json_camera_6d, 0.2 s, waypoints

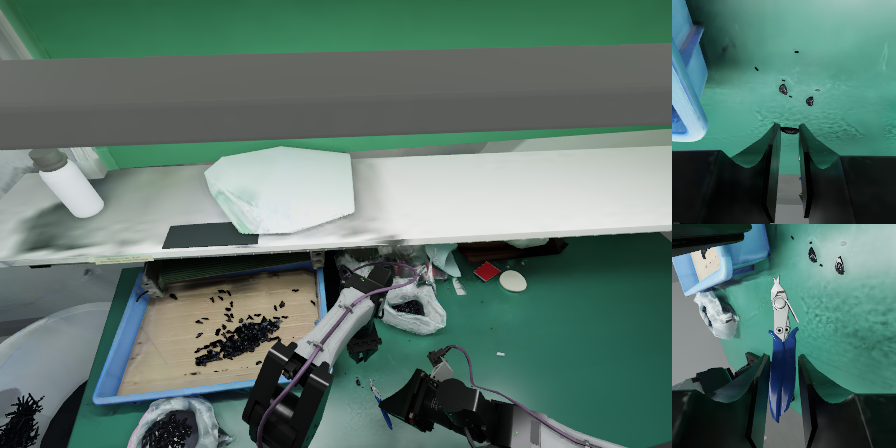R 116 398 685, -69 4 72, 56 66 50, 23. L 58 322 762, -2 66 75, 98 -13 14, 15. Camera 866, 0 -68 -73
{"right": {"position": [0.116, 0.398, 0.685], "rotation": [0.454, -0.754, 0.475, 0.563, 0.656, 0.503], "gripper": 0.023}, "left": {"position": [0.058, 0.322, 0.762], "rotation": [-0.194, -0.737, 0.647, 0.981, -0.133, 0.144], "gripper": 0.015}}

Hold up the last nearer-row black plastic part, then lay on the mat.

{"right": {"position": [0.106, 0.381, 0.678], "rotation": [0.443, -0.754, 0.484, 0.544, 0.656, 0.524], "gripper": 0.000}, "left": {"position": [0.065, 0.321, 0.751], "rotation": [-0.215, -0.713, 0.667, 0.976, -0.147, 0.158], "gripper": 0.000}}
